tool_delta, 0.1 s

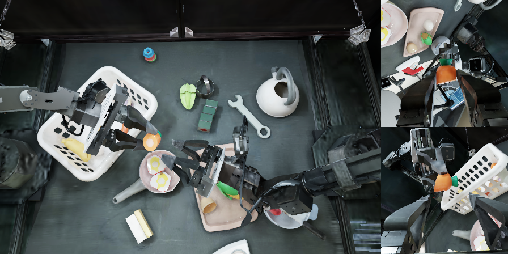R -39 511 111, -89 -7 44, 24 76 60, 60. L -87 494 134, 82 55 -15, 52 -61 60, 29. Camera 701, 0 95 31, 100 0 0

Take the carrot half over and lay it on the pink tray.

R506499505500502499502 L500500500500500500471
